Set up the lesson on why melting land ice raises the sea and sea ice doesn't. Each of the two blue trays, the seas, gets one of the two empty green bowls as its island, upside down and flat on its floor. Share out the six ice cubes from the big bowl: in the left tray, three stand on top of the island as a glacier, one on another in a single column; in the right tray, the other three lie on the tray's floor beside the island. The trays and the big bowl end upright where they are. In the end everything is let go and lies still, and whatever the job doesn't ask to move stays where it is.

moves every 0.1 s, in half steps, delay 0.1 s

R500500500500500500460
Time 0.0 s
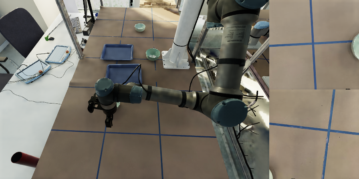C553 R493698729497600492493507599088 L464688335497600500511500599088

R500500500500500500460
R500500500500500500460
hold
R500498500500500500460
R500498500500500500473
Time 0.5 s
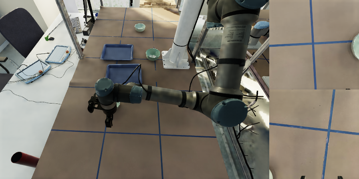C553 R493698729497600492493507599052 L464688335497600500511500599088

R500498500500500500483
R500498500500500500483
hold
R498506494502496498500
R495526480511484489500
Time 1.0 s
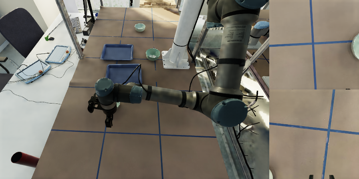C553 R493698729497600492493507599030 L464688335497600500511500599088

R491554454523468477500
R493584424536446460500
R499606392547424443500
R513620361556404428500
R532618336559388416500
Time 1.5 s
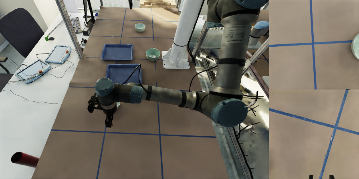C553 R492707721512599506474497597030 L464688335497600500511500599088

R551608317560376406500
R566586304558370402500
R574564303554372400500
R575540313548382407500
R566522336541398417500
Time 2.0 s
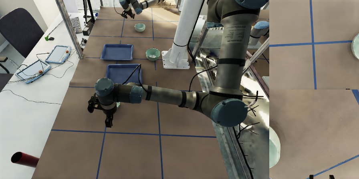C553 R499722695536578551421497561030 L464688335497600500511500599088

R552510373530424438500
R535504414519450459500
R521502449511470475500
R510502473505484488500
R505502486502492494500
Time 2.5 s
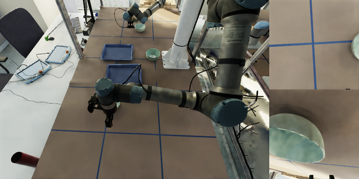C553 R506724678534558575406518529030 L464688335497600500511500599088

R502502492
R502502496
hold
hold
hold
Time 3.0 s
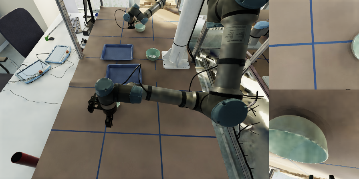C553 R507725676533557576406519526030 L464688335497600500511500599088

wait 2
R498512500
R498522498
R498534496
R498534496
R498538496
R500542498
R500544498
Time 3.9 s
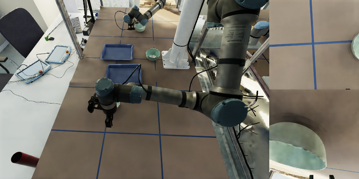C553 R506729676533557576405519526030 L464688335497600500511500599088

R500540500
R500534500
R500524500
R500518500
R500510500502500500470
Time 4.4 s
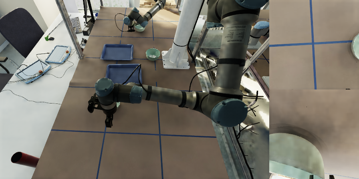C553 R506734676533557576405519526030 L464688335497600500511500599088

R500506500502500500470
R500504500502500500470
hold
R500502500500500500485
R500500500500500500495
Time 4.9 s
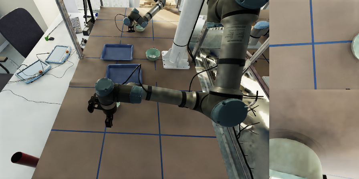C553 R506735676533556576405519526005 L464688335497600500511500599088

R500488500500500500495
R500476500500500500495
R500464500
R500456500
R498452498501502512495
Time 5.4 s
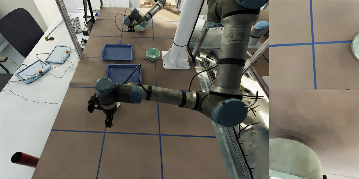C553 R506733675533556576405519526005 L464688335497600500511500599088

R496450496503502524495
R496454494504502530495
R494454492504504538495
R493454490505504542495
R493458490504504540495
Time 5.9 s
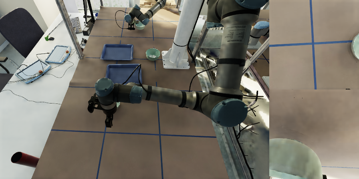C553 R506727675527558577404508527005 L464688335497600500511500599088

R493458488505504542495
R493456488507502544495
R493458488507502542495
R493456488507502542495
R491456489507502544495
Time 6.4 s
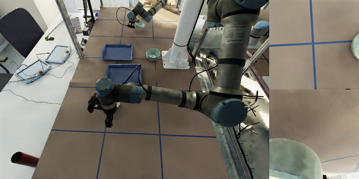C553 R505721673516560578405488529005 L464688335497600500511500599088

R493458488505502542495
R493456488505504542495
R493454488505504544495
R493456490505504542495
R493456490507504542495
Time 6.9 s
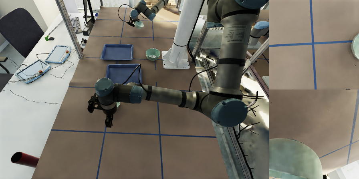C553 R503714671503560580411465529005 L464688335497600500511500599088

R493454488507502544495
R493458490507502542495
R493456488507502542495
R493454488507502544495
R493456490505504542495
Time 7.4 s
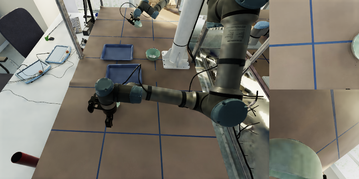C553 R502708669491557582422445529005 L464688335497600500511500599088

R493454488505504542495
R493454488505504544495
R493456490506502540495
R493454490507502542495
R493454490507502544495
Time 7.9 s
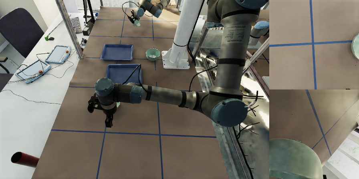C553 R501701667481551584436429529005 L464688335497600500511500599088

R493456490507502542495
R493454488507502544495
R493454488507504544495
R493456488505504542495
R495466490504502530495
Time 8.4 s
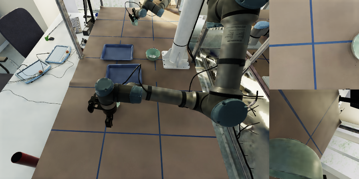C553 R500695666471542586454415526005 L464688335497600500511500599088

R498476494501502520495
R498486496501500512495
R500492498
R500496500
hold
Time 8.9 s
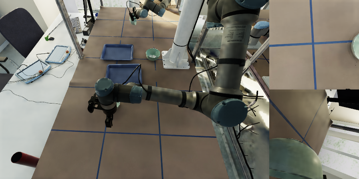C553 R499691665468538587464410526005 L464688335497600500511500599088

hold
R494502494500500502495
R476514475499500510495
R450532443495498522495
R420550403490496539495
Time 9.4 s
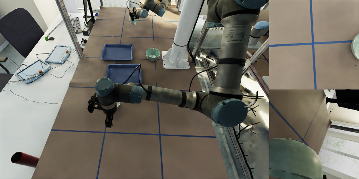C553 R498691664467537586466410526005 L464688335497600500511500599088

R389568361485494553495
R367580320478492567495
R352586283473490578495
R383566321476492564495
R381564299472490568495
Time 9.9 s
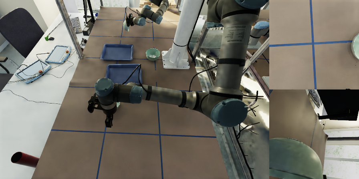C553 R482701643454533582491406533005 L464688335497600500511500599088

R382558279466488572495
R407544319474490558495
R403542294466488564495
R408536277462486566495
R409530257456484569495
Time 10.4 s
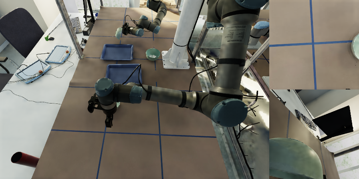C553 R466709614439526575520414547005 L464688335497600500511500599088

R430520306465488554495
R438514309465488552495
R449508327467488546495
R458504342469488542495
R468500372474490534495
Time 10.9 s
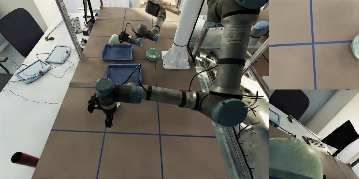C553 R455713584427520566539433563005 L464688335497600500511500599088

R478500411481494523495
R489500447489496513495
R494500470494498506495
R497500484
R498500492
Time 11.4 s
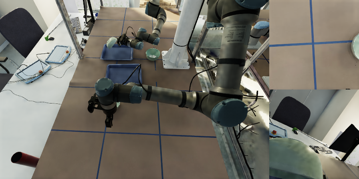C553 R452713571423517562544445571005 L464688335497600500511500599088

R498500496
hold
hold
R500512500 L500500500500500500460
R500524500 L500500500500500500460
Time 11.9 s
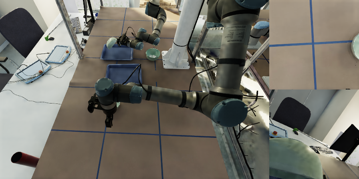C553 R452713570423517561544445571005 L464688335497600500511500599088

R500534500 L500500500500500500460
R500542500
R500540502 L500500500500500500460
R502542502 L500500500500500500467
R502544502 L500500500500500500482
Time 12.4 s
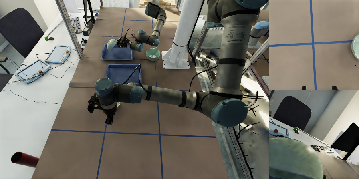C553 R452717570423517561544445571005 L464688335497600500511500599048

R502546502 L500500500500500500482
R502548502 L500500500500500500487
R500544502
R500536500
R500530500
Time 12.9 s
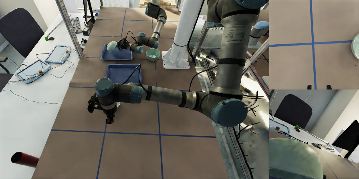C553 R452724570423517561544445571005 L464688335497600500511500599030

R500522500
R502516500
R502510502500500500531
R502506502500500500531
R502504502500500500531
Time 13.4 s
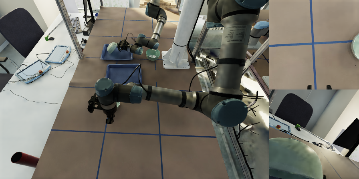C553 R452727570423517561544445571005 L464688335497600500511500599030

R500502502500500500531
R510510499488504499518
R518518497476508497500
R522522497472510496500
R528528494464512496500
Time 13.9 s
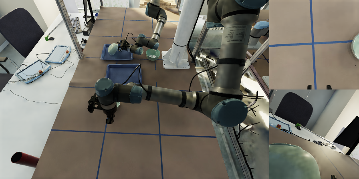C553 R453728570424519561545448572036 L464688335497600500511500599030

R532532494462514494500
R530530494462514494500
R532532494460514494500
R534532492458514495500
R530530494462514494500
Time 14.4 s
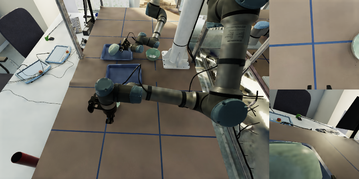C553 R457733568428533561549461578036 L464688335497600500511500599030

R532530494460514494500
R532532494460514494500
R528528494462514494500
R530530494460514494500
R530530494458514495500
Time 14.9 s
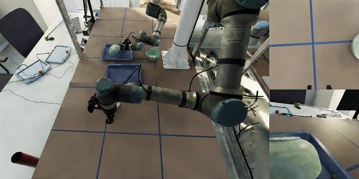C553 R462737567434548558554477581036 L464688335497600500511500599030

R528528494462514496500
R530530494460514494500
R530530494460516494500
R528528494462514494500
R532520494472510496500
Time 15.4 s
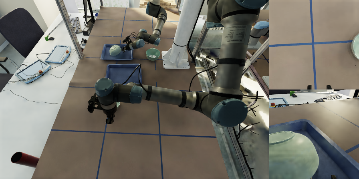C553 R467742565439561551559492580036 L464688335497600500511500599030

R536514494480506497500
R540506492490504499500
R541496487494502500500
R539486484
R535478484
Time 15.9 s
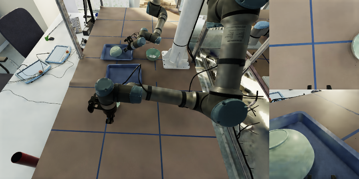C553 R472744564442567546562500579036 L464688335497600500511500599030

R531472482
R523478487
R515474491500500500494
R510472495500500500494
R504468498500500500494
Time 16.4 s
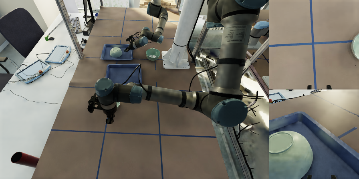C553 R476741561442567546562500578036 L464688335497600500511500599030

R502468500
R500468502
R500470502
R498472504
R498476504
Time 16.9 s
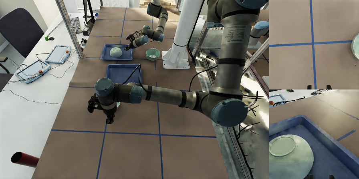C553 R477737561441567546562500578030 L464688335497600500511500599030

R498478506
R498480506
R498482506
R498484506
R498484504
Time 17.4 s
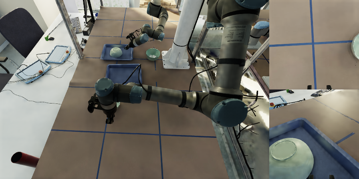C553 R477733561441567546562501578030 L464688335497600500511500599030

R498486504
R498488504
R498488504
R498488504
R498490504
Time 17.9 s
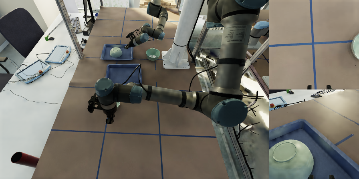C553 R477731561441567546562500578030 L464688335497600500511500599030

R498490504
R498490504
R498490504
R496490504
R496490504
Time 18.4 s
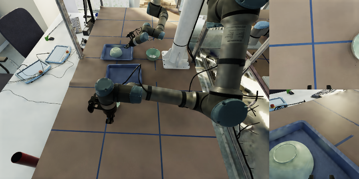C553 R477730561441567546562500578030 L464688335497600500511500599030

R496490504
R498490504
R498492504
R498492504
R498494504
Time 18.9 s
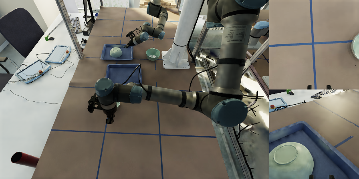C553 R477729561441567546562500578030 L464688335497600500511500599030

R498496504
R498498504
R498498504
R498498504
hold
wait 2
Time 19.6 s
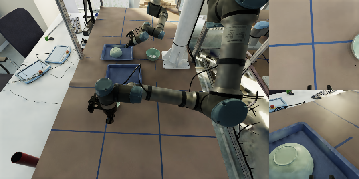C553 R477728561442567546562500578030 L464688335497600500511500599030

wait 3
R506502498496502498500
R524508495482508493500
R551510489461516484500
R583510479438524476500
R614498465420530465500
R641480451407532458500
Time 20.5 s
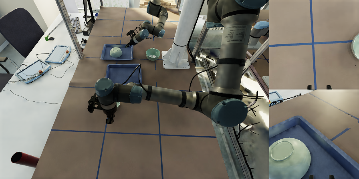C553 R482730560448576540566507575030 L464688335497600500511500599030

R659458440405532450500
R662436436409528450500
R653424439421522453500
R621430450440516462500
R584448467458510475500
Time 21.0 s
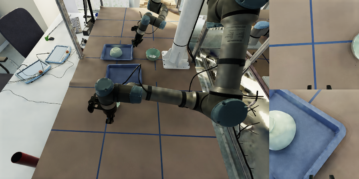C553 R504724552472596505580520557030 L464688335497600500511500599030

R551466481475506484500
R525482490487504491500
R512490495494502496500
R506496496
R502498498
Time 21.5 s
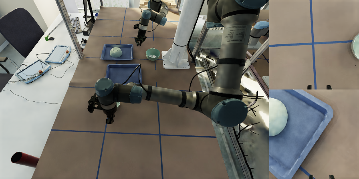C553 R512719549481598493583520551030 L464688335497600500511500599030

hold
R506502494496500498500
R517512481490502493500
R538522466477504483500
R561532448464504472500
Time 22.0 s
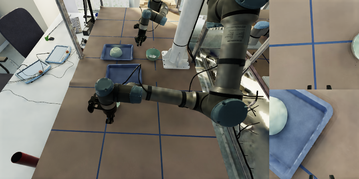C553 R513719548482598490584520550030 L464688335497600500511500599030

R584536437454504461500
R606532433447502451500
R622522438443500445500
R633510452442496441500
R636498470446492443500
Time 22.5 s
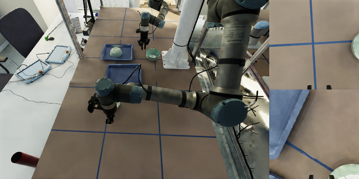C553 R526723539502594467588514545030 L464688335497600500511500599030

R630490488453488447500
R614486503461488454500
R587486511472490466500
R557490511483492477500
R533496510489496487500
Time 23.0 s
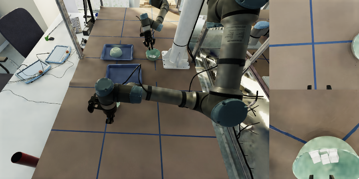C553 R544722536527580447588502547030 L464688335497600500511500599030

R514500505496498492500
R506502504
hold
hold
hold
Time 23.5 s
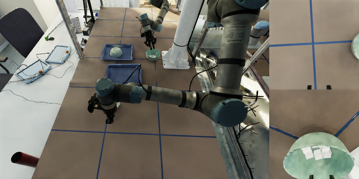C553 R547721537531577445588499548030 L464688335497600500511500599030

hold
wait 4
R507522482498498498500
R521560449493496490500
R532578430491494487500
R530568438491496487500
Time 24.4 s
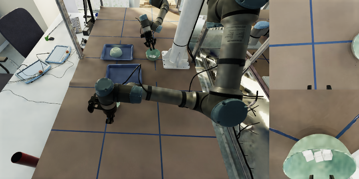C553 R547724536532577444587498548030 L464688335497600500511500599030

R525548454493496490500
R516526473496498494500
R511512485
R507504492
R506502496
